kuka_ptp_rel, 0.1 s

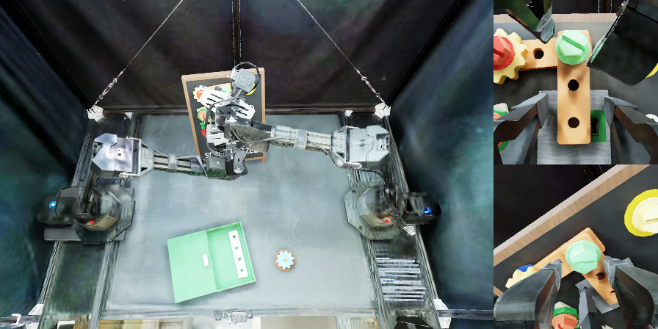R joints -12 26 -28 -62 75 113, 286 38 294, 89 11 -44, -13 -87 -48, 39. L joints 8 32 0 94 91 59, 279 33 242, 99 11 8, 11 -99 -1, 50. Camera -286 -20 962, 44 -1 -90, -1 -100 0

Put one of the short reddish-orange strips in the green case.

R: GRIP(39.1)
L: PTP_REL {A1 -0.75, A2 -0.40, A3 -0.16, A4 -0.09, A5 0.57, A6 0.52}
L: GRIP(50.2)
